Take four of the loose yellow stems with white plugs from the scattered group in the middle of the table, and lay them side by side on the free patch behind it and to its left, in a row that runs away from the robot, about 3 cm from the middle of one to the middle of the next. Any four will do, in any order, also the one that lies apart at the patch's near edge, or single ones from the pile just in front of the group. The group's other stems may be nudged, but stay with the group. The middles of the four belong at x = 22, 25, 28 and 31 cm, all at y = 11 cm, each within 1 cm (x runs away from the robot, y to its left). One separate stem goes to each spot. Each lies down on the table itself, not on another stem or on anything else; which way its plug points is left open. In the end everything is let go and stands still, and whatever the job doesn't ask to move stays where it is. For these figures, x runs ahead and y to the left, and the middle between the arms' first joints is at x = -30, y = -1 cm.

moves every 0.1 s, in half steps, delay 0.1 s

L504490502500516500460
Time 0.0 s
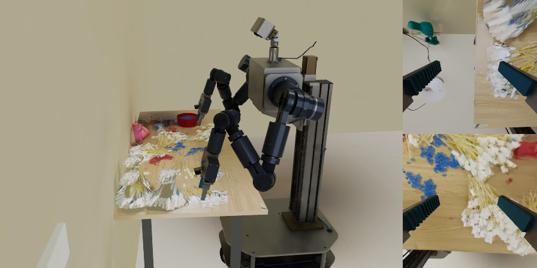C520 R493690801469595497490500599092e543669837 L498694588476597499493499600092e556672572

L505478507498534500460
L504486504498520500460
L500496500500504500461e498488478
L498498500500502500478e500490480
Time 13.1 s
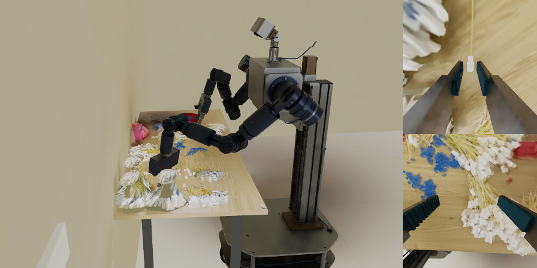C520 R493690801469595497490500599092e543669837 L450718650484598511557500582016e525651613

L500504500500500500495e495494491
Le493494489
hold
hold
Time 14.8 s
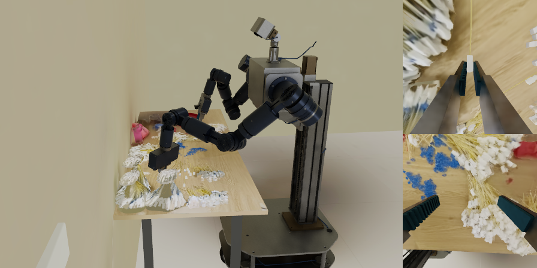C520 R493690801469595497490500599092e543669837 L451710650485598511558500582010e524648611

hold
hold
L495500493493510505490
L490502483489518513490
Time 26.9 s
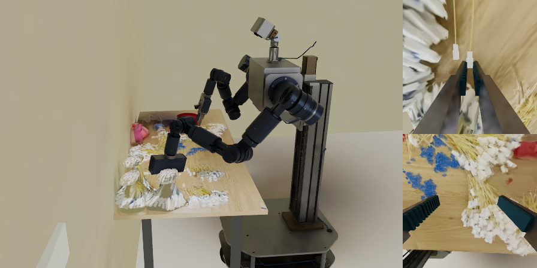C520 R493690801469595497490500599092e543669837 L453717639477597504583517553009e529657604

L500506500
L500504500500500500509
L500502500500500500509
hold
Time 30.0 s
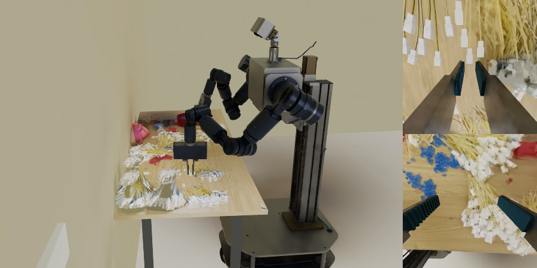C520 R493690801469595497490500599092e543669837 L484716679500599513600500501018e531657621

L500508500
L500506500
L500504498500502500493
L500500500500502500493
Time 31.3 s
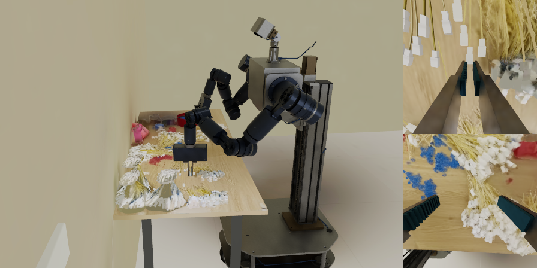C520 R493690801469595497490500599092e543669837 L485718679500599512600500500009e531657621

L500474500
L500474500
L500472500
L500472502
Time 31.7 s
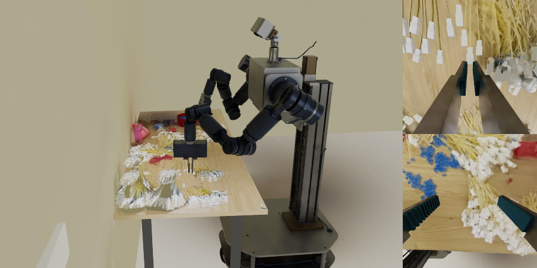C520 R493690801469595497490500599092e543669837 L485713679500599512600500500009e530656621

L500484502
hold
hold
hold
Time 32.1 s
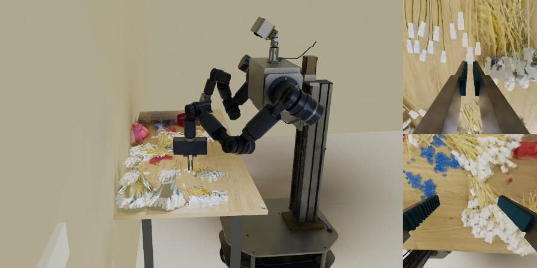C520 R493690801469595497490500599092e543669837 L485710679500599512600500500009e530655620

L468510455498478502500e496506476
L400528351497434508500e494516421
L360532267495406514500e498518381
L393516297495426514500e500510401
L458502411497472506500e502504458
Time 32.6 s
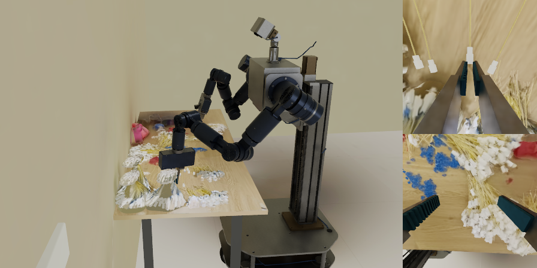C520 R493690801469595497490500599092e543669837 L465715646489599507588507547009e529657606

L494500483
hold
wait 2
L500508500
L500516500
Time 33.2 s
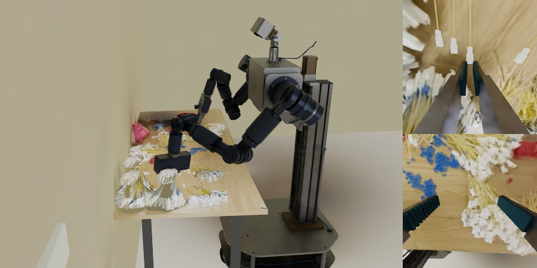C520 R493690801469595497490500599092e543669837 L461715639486599505584509554009e529657601

L500516500
L500512500
L500508500
L500504500500500500509
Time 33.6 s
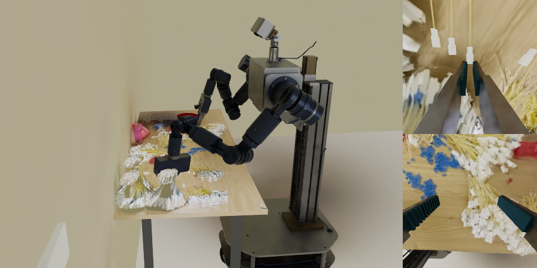C520 R493690801469595497490500599092e543669837 L461717639486599505584509554009e530658602

L500502500500500500509
hold
hold
hold
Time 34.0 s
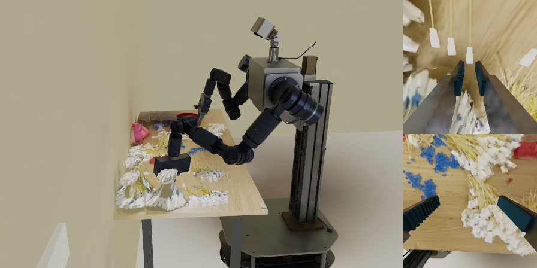C520 R493690801469595497490500599092e543669837 L461718639486599505584509554018e530658602

hold
L500488500
L502476500
L502472500
L502472500
L502476502
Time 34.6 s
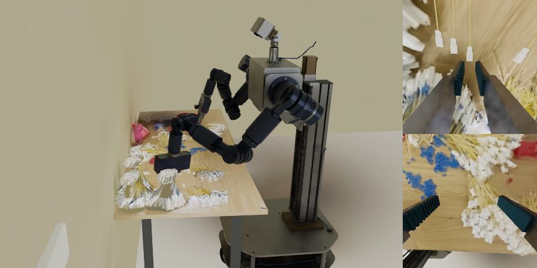C520 R493690801469595497490500599092e543669837 L461713639487599505584509553018e529657602

L500488502
hold
hold
hold
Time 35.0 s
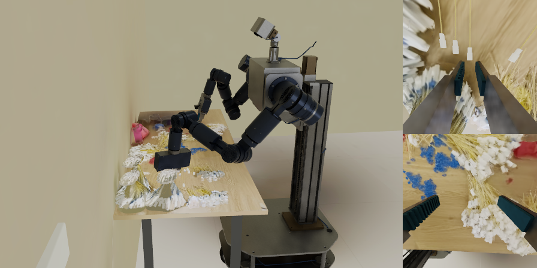C520 R493690801469595497490500599092e543669837 L461711639486599505584509553018e528656605

L511504531500508498500e501500514
L540512608503532492500e497492554
L570514682503558488500e495480594
L590506706503566490500e497468614
L589494680501560494500e502466603
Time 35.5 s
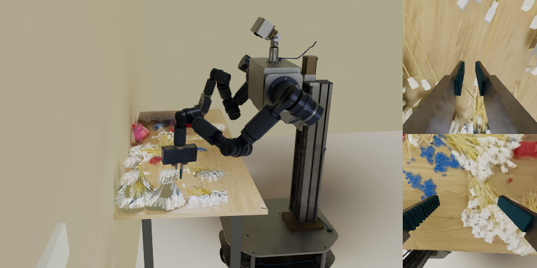C520 R493690801469595497490500599092e543669837 L473714667495599509597502525018e528653615

L561490615500540496500e503472571
L522494542500514498500e501488526
L503498506
hold
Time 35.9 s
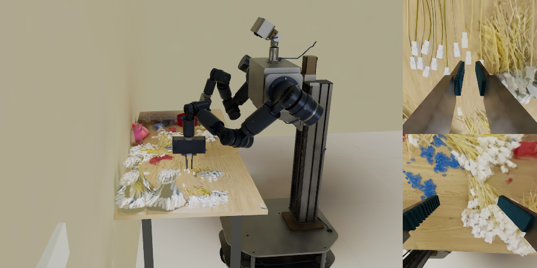C520 R493690801469595497490500599092e543669837 L483712687500599510600500502018e528649628

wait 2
L498510498
L496520496
L498522498
L500520500
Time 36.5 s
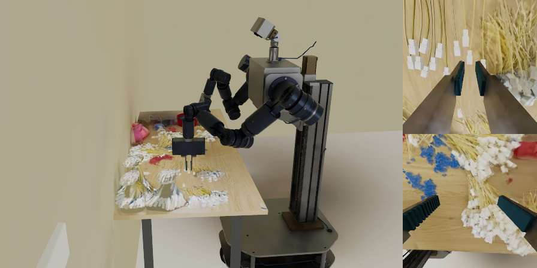C520 R493690801469595497490500599092e543669837 L482715687500599510600500502018e528649628

L500516498
L500512498
L500508500
L500504500
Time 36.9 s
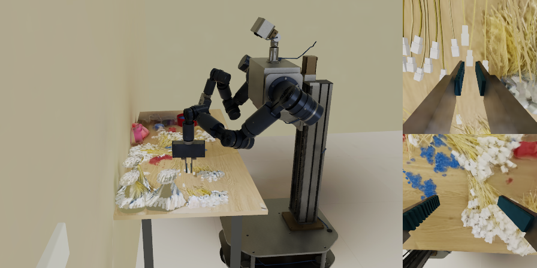C520 R493690801469595497490500599092e543669837 L482718686500599510600500502018e529650628

L500502500500502500493
L500502500500502500493
hold
hold
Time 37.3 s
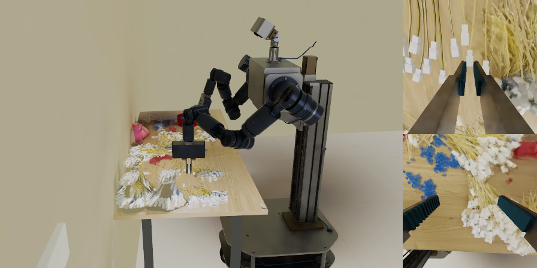C520 R493690801469595497490500599092e543669837 L482718686500599510600500501012e529650628

L500502500500500500494
L500502500500500500494
hold
hold
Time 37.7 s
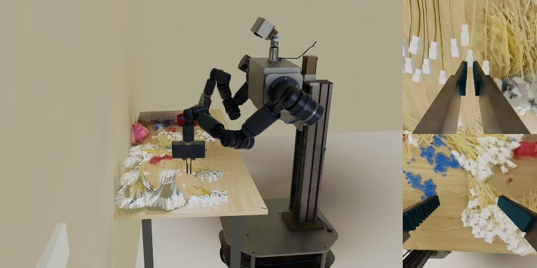C520 R493690801469595497490500599092e543669837 L482718686500599510600500501009e529650628

hold
L500488500
L500476500
L500474500
L498474500
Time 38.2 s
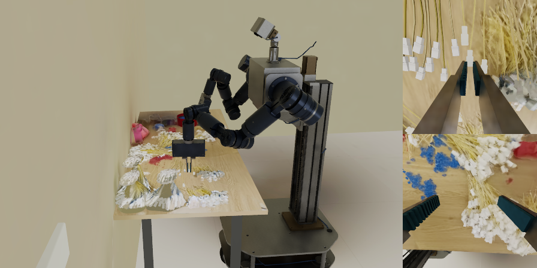C520 R493690801469595497490500599092e543669837 L482715686500599510600500501009e528649628

L498472500
L500472500
L500484500
hold
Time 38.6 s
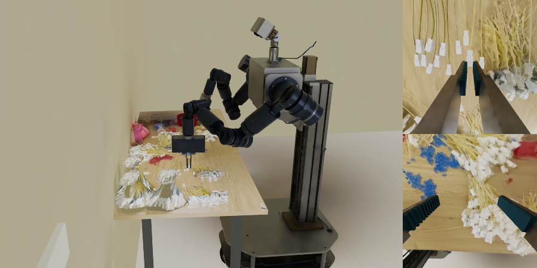C520 R493690801469595497490500599092e543669837 L482710686500599510600500501009e527648628

hold
hold
hold
L490506477500490500491e500510484
L466516416500466500491e502530444
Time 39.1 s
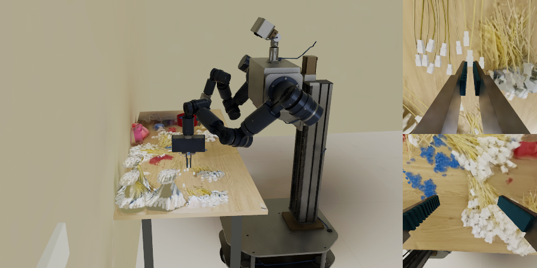C520 R493690801469595497490500599092e543669837 L481710685499599511600500504009e527650623

L443524346500442500491e505546404
L437522305498430504491e512548383
L449512308497436506491e517538389
L471504368498458504491e515522427
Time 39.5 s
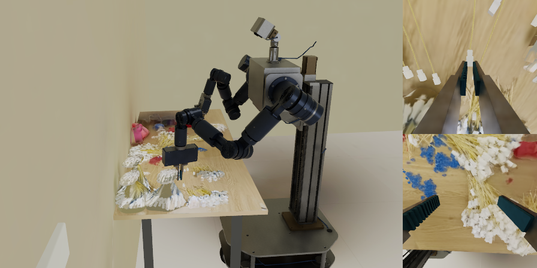C520 R493690801469595497490500599092e543669837 L469713648492599508587503550009e529656608

L491502447498484502491e507508473
L499500492
hold
hold
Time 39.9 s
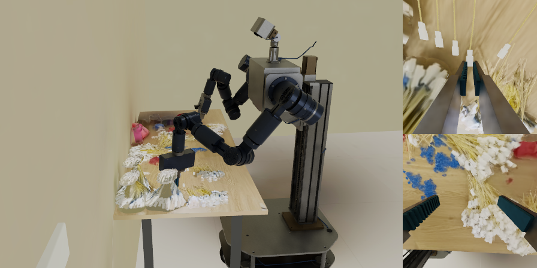C520 R493690801469595497490500599092e543669837 L468714640491599507583504556009e530659601

hold
L500512498
L500524500
L500522500
L500514500
L500508500
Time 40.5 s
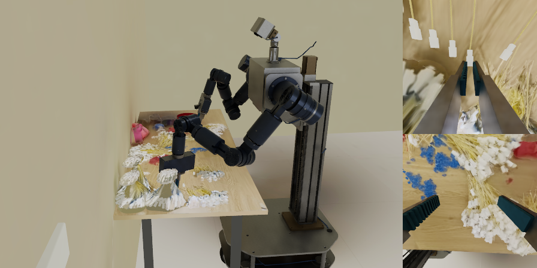C520 R493690801469595497490500599092e543669837 L468717641491599507583504556009e531660601

L500504500500500500514
L500502500500500500509
hold
hold
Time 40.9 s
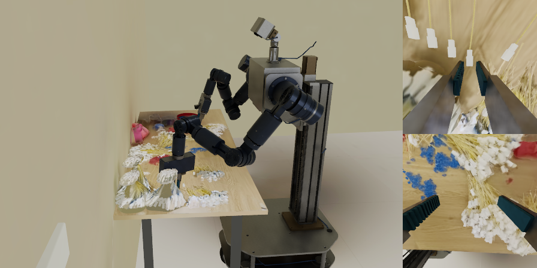C520 R493690801469595497490500599092e543669837 L468718641491599507583504556019e531660601

hold
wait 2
L500488500
L500476500
L500472500
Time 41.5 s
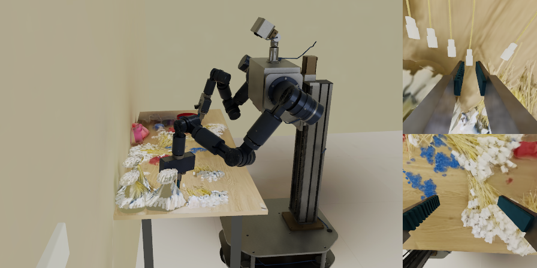C520 R493690801469595497490500599092e543669837 L468717641491599507583504556018e531660601

L500476500
L504478504500500500527
L507476509500500500527
L509476509500500500510
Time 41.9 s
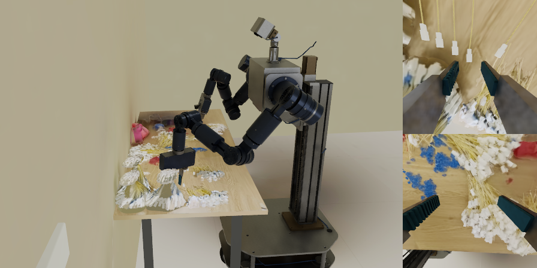C520 R493690801469595497490500599092e543669837 L468711641491599507583504556040e530658601

L511476509
L511476511
L509478511
L505484507
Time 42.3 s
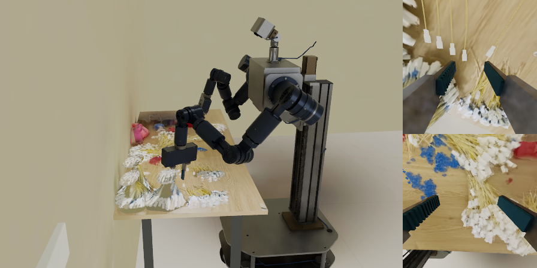C520 R493690801469595497490500599092e543669837 L471706643491599507583504556045e529657602

L502492502
L502498502
hold
hold
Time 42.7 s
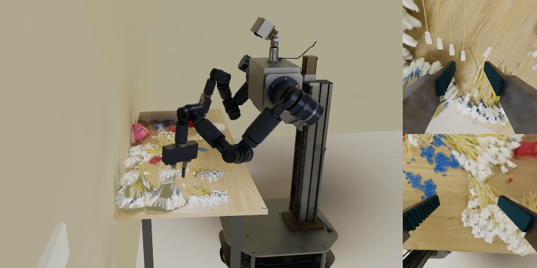C520 R493690801469595497490500599092e543669837 L471705644491599507583504556045e529657603

hold
hold
hold
hold
